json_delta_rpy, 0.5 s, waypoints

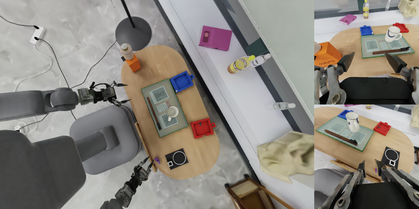R 268 -201 147, 63 21 -74, 49 -86 17, 30. L 297 222 193, 81 -10 -58, -13 -99 -2, 88. Camera 411 54 841, 2 6 -100, 93 -37 0

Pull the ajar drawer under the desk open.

{"right": {"position": {"x": -28.0, "y": 8.9, "z": -57.2}, "rotation": {"roll": -15.6, "pitch": 13.4, "yaw": 23.9}}}
